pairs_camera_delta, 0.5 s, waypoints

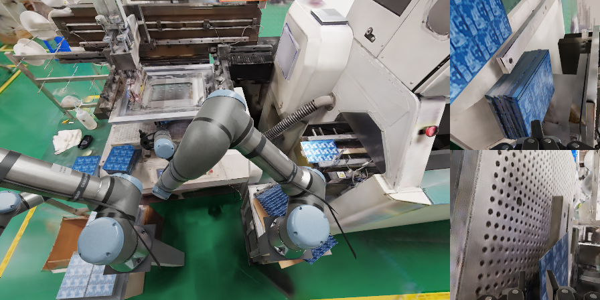R -358 -123 989, -36 -40 84, -18 -86 -48, 24. L -726 128 905, 45 -39 80, 24 -81 -53, 0. Camera 998, 2 -56 -83

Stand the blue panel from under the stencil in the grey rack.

R: position x=-12 y=-23 z=+16 rotation rx=+0.4 ry=-0.1 rz=+0.0 grip=+1 | L: position x=+0 y=+0 z=+0
